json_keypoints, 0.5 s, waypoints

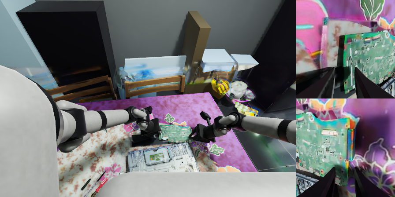R 441 -167 20, 19 53 -83, 0 -84 -54, 26. L 472 9 22, 18 -53 -83, -2 -85 53, 27. Base. Camera 66 58 695, 69 0 -72, 0 -100 0
{"right": {"points": [418.4, -231.1, 118.9, 441.4, -147.9, 32.4, 441.4, -186.9, 7.3]}, "left": {"points": [450.0, 72.0, 121.7, 471.2, -11.4, 34.8, 472.4, 28.5, 9.6]}, "base": [0.0, 0.0, 0.000]}

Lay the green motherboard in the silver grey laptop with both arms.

{"right": {"points": [420.6, -221.7, 116.5, 444.2, -142.7, 27.3, 444.4, -174.1, 7.3]}, "left": {"points": [451.6, 61.3, 120.7, 473.3, -18.4, 31.7, 474.5, 12.8, 11.7]}, "base": [-0.1, 0.0, 0.000]}
